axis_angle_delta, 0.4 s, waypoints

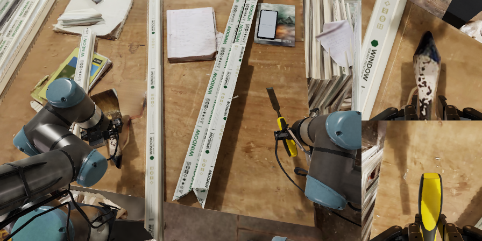R 391 -233 135, 33 9 -94, -27 96 0, 30. L 306 355 114, 0 0 -100, -49 87 0, 35. Camera 73 -2 866, 40 15 -91, 16 -98 -9

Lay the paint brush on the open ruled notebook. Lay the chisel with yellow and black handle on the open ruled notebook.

right position: 13.1 11.2 0.3; rotation: -0.21 -0.34 0.92 0.5; gripper: 0.0
left position: 10.5 1.7 0.7; rotation: -0.02 0.00 -1.00 4.4; gripper: 0.0
